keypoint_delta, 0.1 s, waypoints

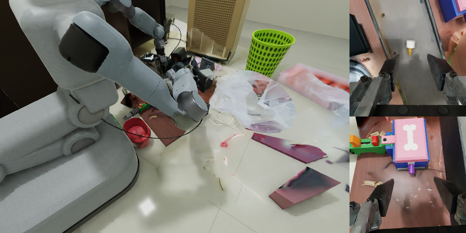R -62 757 876, -36 83 42, 73 -2 68, 61. L -91 748 1154, 11 95 -28, -92 -1 -38, 41. Camera 893, 0 74 68, 100 0 0

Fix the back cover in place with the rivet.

R500500501501498504493498499 L503500504495500500503500504
